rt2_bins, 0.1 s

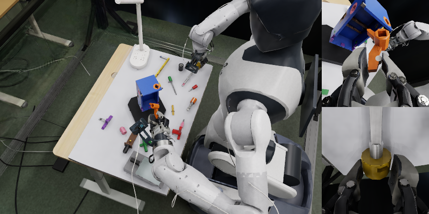R 286 -337 24, -3 -9 -100, 97 -25 -1, 40. L 335 189 260, 50 -86 -10, -55 -41 73, 20. Camera 110 743 1244, 19 -51 -84, -94 -35 0

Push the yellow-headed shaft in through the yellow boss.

0 128 128 136 128 128 128 255 128 128 128 128 128 128 255
